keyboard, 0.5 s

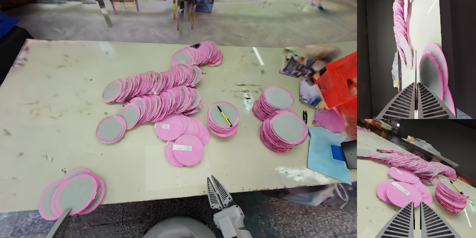R 149 636 37, -25 37 89, 84 -39 39, 12. L -441 705 -83, 7 27 96, -2 96 -27, 2. Base. Camera 777, 2 89 45, 100 -2 0

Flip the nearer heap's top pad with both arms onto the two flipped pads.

L> a2 f5 w4 i1 x2
